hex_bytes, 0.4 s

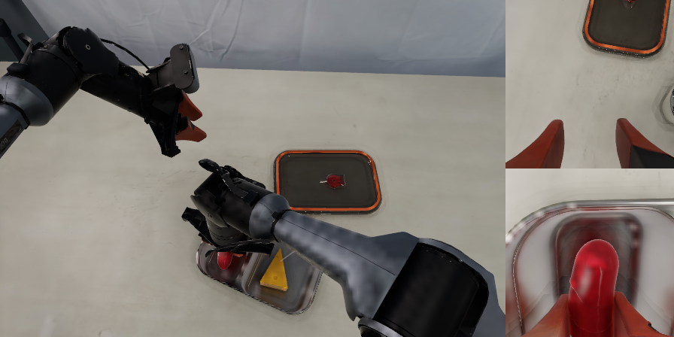R -44 615 194, -1 100 1, 92 2 -40, 28. L -98 462 356, 54 83 17, 22 6 -97, 37. Camera 648, 0 86 50, 100 0 0

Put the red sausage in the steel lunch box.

8068077FD800800800C678008008008008008009E8
